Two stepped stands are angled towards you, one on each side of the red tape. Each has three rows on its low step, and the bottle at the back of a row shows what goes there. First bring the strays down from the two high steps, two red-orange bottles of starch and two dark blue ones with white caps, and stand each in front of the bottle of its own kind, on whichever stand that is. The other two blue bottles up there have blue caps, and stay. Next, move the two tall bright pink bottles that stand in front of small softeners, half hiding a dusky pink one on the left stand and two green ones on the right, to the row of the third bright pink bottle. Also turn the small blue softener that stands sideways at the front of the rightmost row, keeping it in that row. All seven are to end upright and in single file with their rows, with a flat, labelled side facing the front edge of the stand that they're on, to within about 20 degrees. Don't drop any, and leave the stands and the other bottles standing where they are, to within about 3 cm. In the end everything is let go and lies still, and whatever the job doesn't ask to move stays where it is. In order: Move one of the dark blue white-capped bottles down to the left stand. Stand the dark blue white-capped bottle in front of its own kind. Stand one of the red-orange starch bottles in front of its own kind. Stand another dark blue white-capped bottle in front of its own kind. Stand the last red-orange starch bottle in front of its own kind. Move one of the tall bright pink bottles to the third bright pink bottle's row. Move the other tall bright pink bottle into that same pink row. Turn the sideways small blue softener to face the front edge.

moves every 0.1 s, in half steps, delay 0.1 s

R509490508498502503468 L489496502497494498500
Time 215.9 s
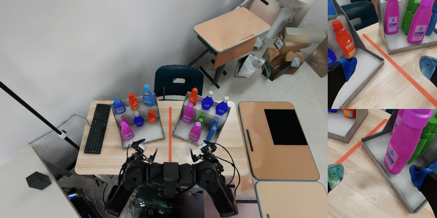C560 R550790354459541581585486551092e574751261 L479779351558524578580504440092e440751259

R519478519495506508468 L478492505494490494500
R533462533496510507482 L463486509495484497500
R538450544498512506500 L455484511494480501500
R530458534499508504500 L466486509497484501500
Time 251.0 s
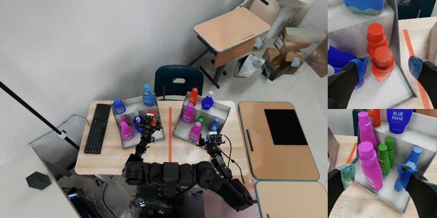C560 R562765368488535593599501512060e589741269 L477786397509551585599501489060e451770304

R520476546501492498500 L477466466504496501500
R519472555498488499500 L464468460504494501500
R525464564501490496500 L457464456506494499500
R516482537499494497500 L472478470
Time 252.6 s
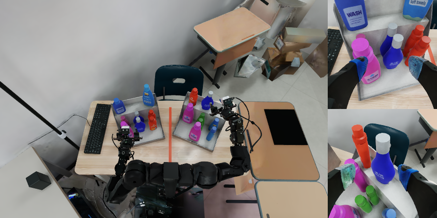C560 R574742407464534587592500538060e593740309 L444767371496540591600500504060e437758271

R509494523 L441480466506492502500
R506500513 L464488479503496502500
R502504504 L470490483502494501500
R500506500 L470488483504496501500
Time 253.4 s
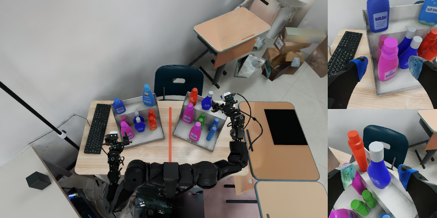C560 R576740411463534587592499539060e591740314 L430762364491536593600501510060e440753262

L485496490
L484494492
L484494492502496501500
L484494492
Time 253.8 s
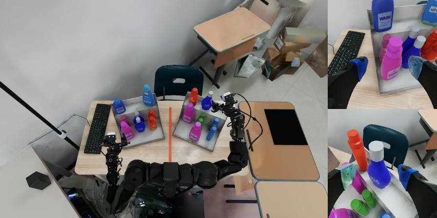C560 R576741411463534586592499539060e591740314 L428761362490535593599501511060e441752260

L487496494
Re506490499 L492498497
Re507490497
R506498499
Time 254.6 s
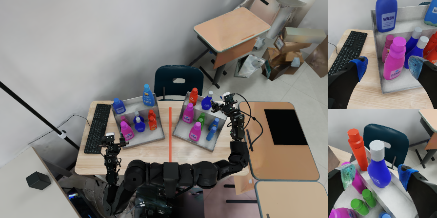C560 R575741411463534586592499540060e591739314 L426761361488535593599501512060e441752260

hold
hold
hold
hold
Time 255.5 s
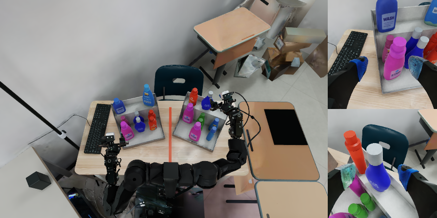C560 R574743415463534587592499539060e589739318 L426761361488535593599501512060e441752260

R482514536
R485512531
R488512526
R494508513500498500460
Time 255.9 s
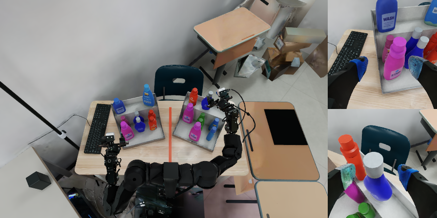C560 R571745422463534586592500539060e585740324 L426761361488535593599501512060e441752260

R495504504500498500460
R499500502500500500460
R499500502500500500472
R497500501500498500472
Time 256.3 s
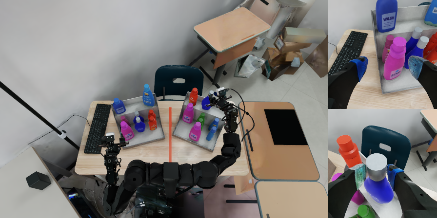C560 R571746423463534586592500540028e584740325 L426761361488535593599501512060e441752260

R497500501500498500472
R497492501
R497484501
R500468500
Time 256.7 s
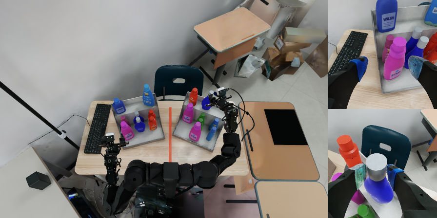C560 R571746423463535586592500540028e584739325 L426761361488535593599501512060e441752260

R500456500
R496460502
R498470503506500502490
R502484501
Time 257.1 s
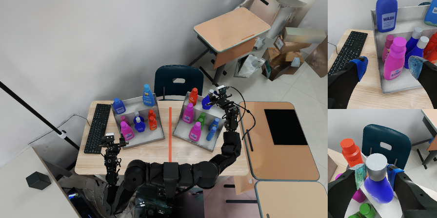C560 R570743423462537585591500541028e584738326 L426761361488535593599501512060e441752260

R499484502
R499484502
R499484502
R499484502
R500488500
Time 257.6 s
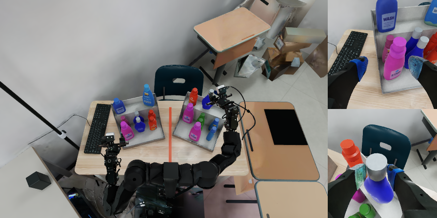C560 R570742423463537585591499540028e584738326 L426761361488535593599501512060e441752260

R500492500
R502496501
hold
hold
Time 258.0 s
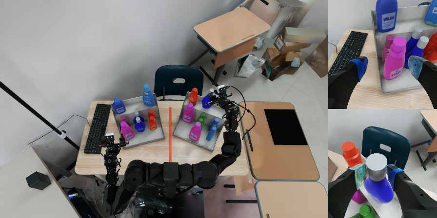C560 R570741423462536586591499540028e584738326 L426761361488535593599501512060e441752260

R488498485499498502490
R475496472499496502490
R459498457499492497490
R448500447499490497490
R456500457499490497490
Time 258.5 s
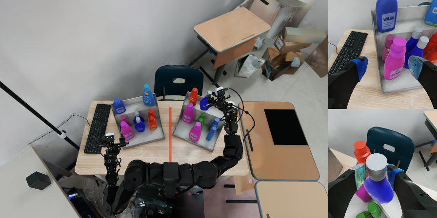C560 R565740417460535585590500543028e586739322 L426761361488535593599501512060e441752260

R454502461501490498490
R450504456500492500490
R439506451498490499490
R436508456499490497490
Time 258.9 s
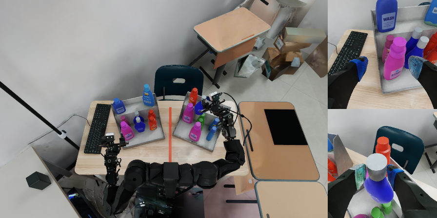C560 R555740408455535582588500548028e589741316 L426761361488535593599501512060e441752260

R436512459499490497490
R437516461498490499490
R435520467498492499490
R431526470499492497490
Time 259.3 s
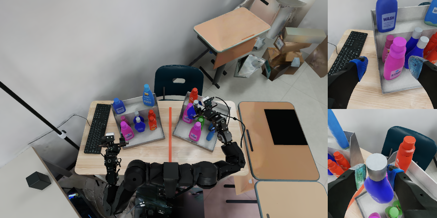C560 R543741401450535580585500553028e589743314 L426761361488535593599501512060e441752260

R425528468498490499490
R428528472498490499490
R428528475500490500490
R427530476500492500490
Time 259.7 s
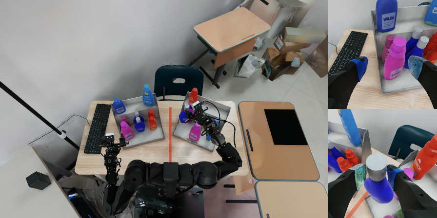C560 R530745396446535577582500557028e586747314 L426761361488535593599501512060e441752260

R426530478498492499490
R426530478498492499490
R429530480498492499490e461532513
R429530480498492499490e457532510
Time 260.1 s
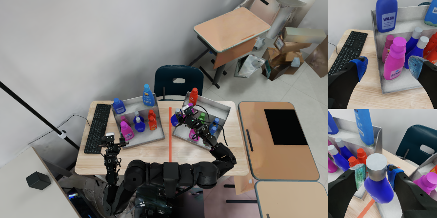C560 R516750392443535574579500561028e581752317 L426761361488535593599501512060e441752260

R427534481498492499490
R428536482498492499490
R430536483498492499490
R432534484498492499490
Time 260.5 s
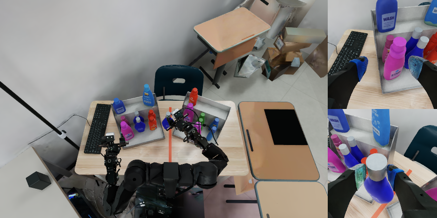C560 R502756389439535571576500565028e572757320 L426761361488535593599501512060e441752260

R429534485498492499490
R429532485500494500490
R428532486501494498490
R429534487501494498490
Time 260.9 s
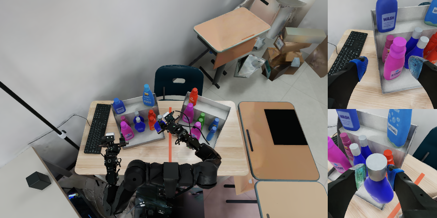C560 R488762387436535569574500568028e564760322 L426761361488535593599501512060e441752260

R431536489498492499490
R430536490498492499490
R430534490501494498490
R430536490501494498490
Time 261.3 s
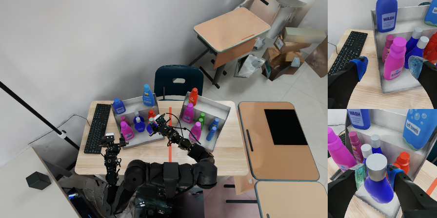C560 R475768386434535566571501570028e555762323 L426761361488535593599501512060e441752260

R430538490501492498490
R435540493499492497490
R446540496499494497490
R457538493
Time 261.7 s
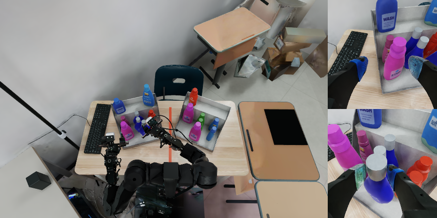C560 R463775385432535564569502573028e545762324 L426761361488535593599501512060e441752260

R467534493502496497490
R472526491501494498490e486492510
R479524491e492490512
R487520494
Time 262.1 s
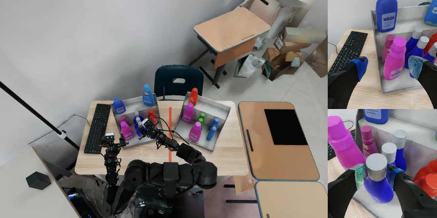C560 R457781385430535562567501574028e541762325 L426761361488535593599501512060e441752260

R490520493
R488516492
R488514490
R490514489
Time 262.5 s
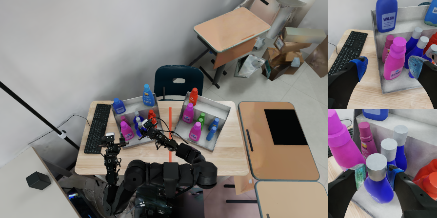C560 R457784386431535563568501573028e540761325 L426761361488535593599501512060e441752260

R490516489
R490516489
R490510489501496498533
R490506489501496498533e498496506
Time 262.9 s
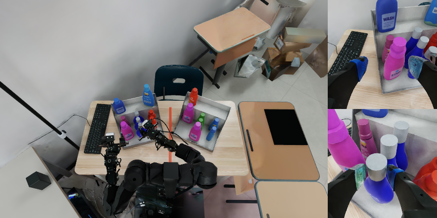C560 R457786386431535563568501573031e539761325 L426761361488535593599501512060e441752260

R492508487499496497526
R497514491499498494507
R499516490
R499514490
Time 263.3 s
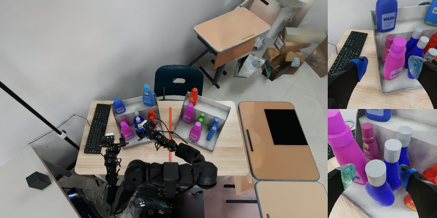C560 R455785385429533563567501575060e539761326 L426761361488535593599501512060e441752260

R500510493
R499508494
R499506497
R501504498
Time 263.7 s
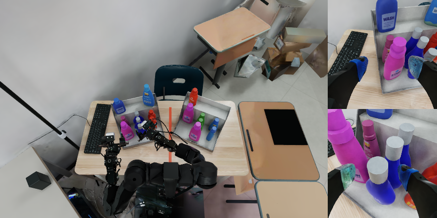C560 R455786385430534562566500575060e540761326 L426761361488535593599501512060e441752260

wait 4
R512488493
R521478485
R545458489500508500500
R564448494500514500500
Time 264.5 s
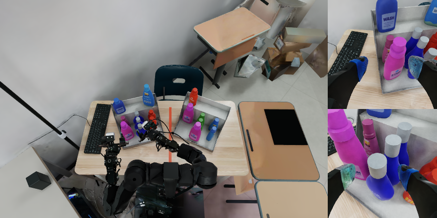C560 R459784383431536563567500574060e543761325 L426761361488535593599501512060e441752260

R567448508499516502500
R562456522499518502500
R564460527500520500500
R540472519502512501500
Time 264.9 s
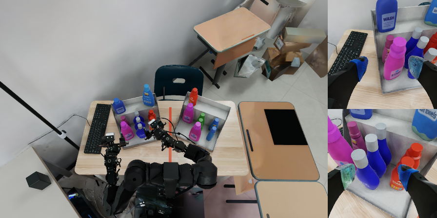C560 R472777384440539570576500566060e552761325 L426761361488535593599501512060e441752260

R539472521502514501500
R554470528498520499500
R565462535498522499500
R541472525502514501500e505504492
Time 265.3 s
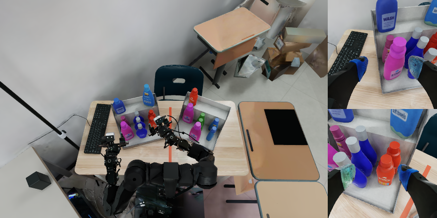C560 R482772388449540576583500556060e556760325 L426761361488535593599501512060e441752260

R540474523502514501500e500510488
R550478526494518501500
R562464533497522501500
R543474526502516501500
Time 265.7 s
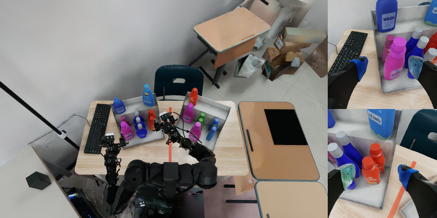C560 R492768393459542581589500546060e558761324 L426761361488535593599501512060e441752260

R540474523502514501500e495508492
R554474528498518499500e493508493
R562466533499522502500
R538476522499514502500
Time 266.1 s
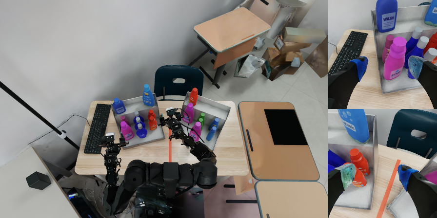C560 R502764399470544585594499534060e559760324 L426761361488535593599501512060e441752260

R541474525500516500500
R555474529498520499500e489500502
R569466538500524500500e486502503
R541480522498514503500
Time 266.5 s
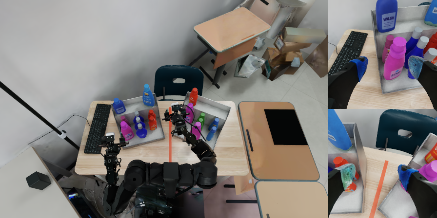C560 R512758404481544588598498522060e559759326 L426761361488535593599501512060e441752260

R539484521497514501500
R552474529497518501500
R566466538499524502500e489488517
R546478525500516500500e483498508
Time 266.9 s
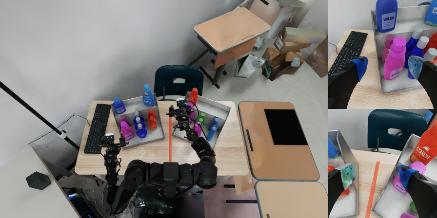C560 R522755409491546588599499510060e558758328 L426761361488535593599501512060e441752260

R537482520497514501500
R550476526496518502500
R564466534499522502500
R544480524500516500500
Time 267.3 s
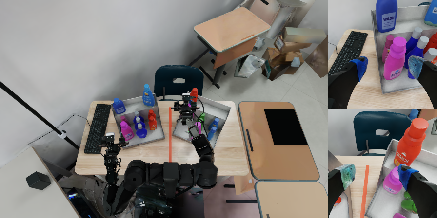C560 R531751413502548588600499499060e556756331 L426761361488535593599501512060e441752260

R537486520500514500500e489492510
R536486518499512502500e486492510
R532484516498512503500
R527484513499510502500
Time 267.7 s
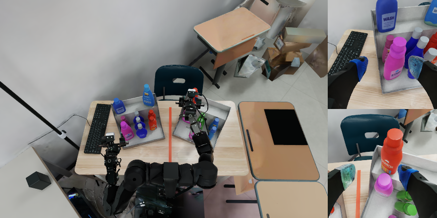C560 R539748417511549587599499488060e555753333 L426761361488535593599501512060e441752260

R521488511499508502500
R518492509499506502500
R518492509499506502500
R516492508
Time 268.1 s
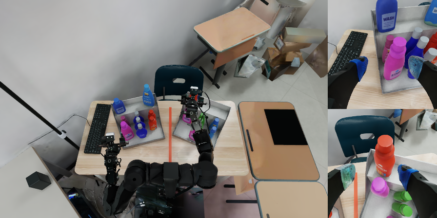C560 R543746419514550585599499484060e555751335 L426761361488535593599501512060e441752260

R516490508500506500500
R516490508500506500500
R515492507
R509494504e490500501
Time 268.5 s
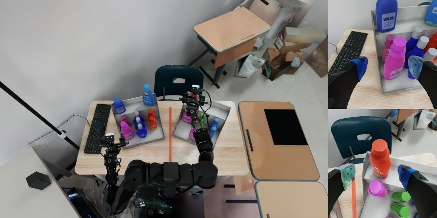C560 R545745420517550585598498481060e555750336 L426761361488535593599501512060e441752260

R506496502e490502501
hold
hold
hold
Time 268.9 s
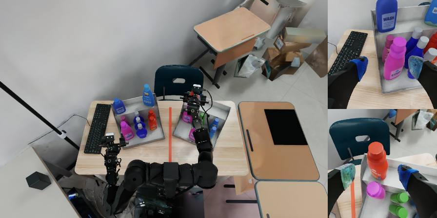C560 R546744421518550585598498480060e554750336 L426761361488535593599501512060e441752260

hold
R501504513
R502510523
R505518532
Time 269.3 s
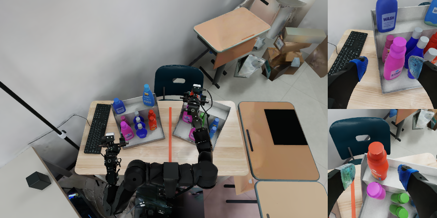C560 R546745422518551584598499480060e554750337 L426761361488535593599501512060e441752260

R507518538
R509522537
R509520537
R509518530
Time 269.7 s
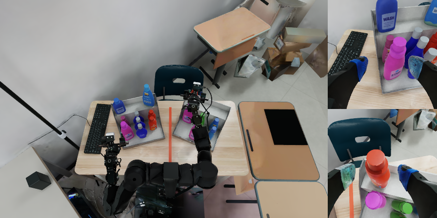C560 R548749429518550585598499480060e552747338 L426761361488535593599501512060e441752260

R506514523
R503506514499502502460
R501498506502502501460
R501494503502500501460
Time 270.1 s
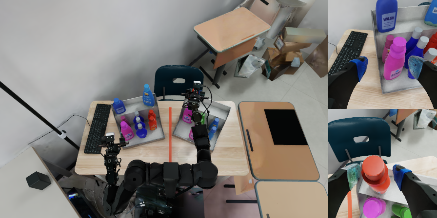C560 R548752433518551584598499480037e550745340 L426761361488535593599501512060e441752260

R502496501502500501471
R502498501502502501471
R502496501502500501471
R502488501
R502482501
R499468502
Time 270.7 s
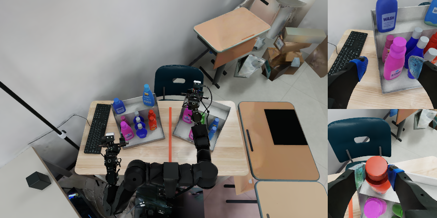C560 R548752433518552584598500480029e550745340 L426761361488535593599501512060e441752260

R501454503
R502460504e512480508
R503478502e511490505
R504490501
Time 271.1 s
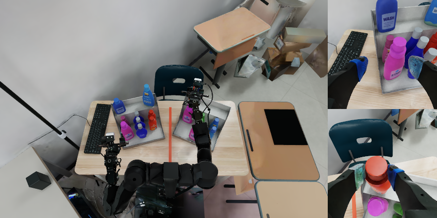C560 R548747433516552584598501480029e551742341 L426761361488535593599501512060e441752260

R501490503
R502490501
R502490501
R502490501
R502494501
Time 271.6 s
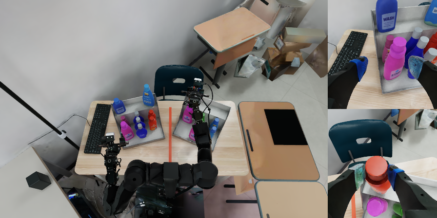C560 R548747433517552584598501480029e552742341 L426761361488535593599501512060e441752260

R502496501
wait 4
R496484502500494500490
R493468503500488500490
R487450501500478500490
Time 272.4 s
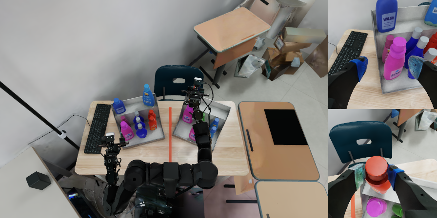C560 R548744433515551585598500482029e552741342 L426761361488535593599501512060e441752260

R484442499500470500490
R472442491499466502490
R465444484499466502490
R448468473499466502490
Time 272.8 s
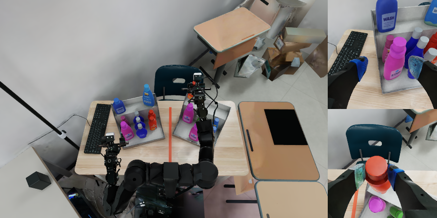C560 R543733433497551586600499504029e555737343 L426761361488535593599501512060e441752260

R440484463501468503490
R455498471499476502490
R459512468499480502490e513518492
R452518459499478502490e513524487
